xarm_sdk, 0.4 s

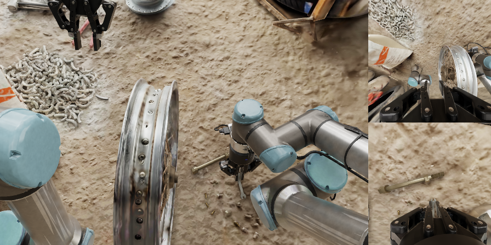R 84 -228 19, -26 0 -97, -1 -100 0, 14. L 311 122 481, -54 14 -83, -26 -97 1, 36. Camera -197 7 1051, 44 -9 -90, -19 -98 0
right.set_servo_cartesian([84.0, -228.0, 18.9, 179.8, 14.9, -0.6])
right.set_gripper_position(138)
left.set_servo_cartesian([310.9, 122.2, 481.1, 179.5, 33.7, -15.2])
left.set_gripper_position(354)

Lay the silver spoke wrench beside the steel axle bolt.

right.set_servo_cartesian([84.1, -228.0, 18.3, 179.8, 14.9, -0.5])
right.set_gripper_position(274)
left.set_servo_cartesian([310.9, 122.4, 481.0, 179.5, 33.7, -15.2])
left.set_gripper_position(350)
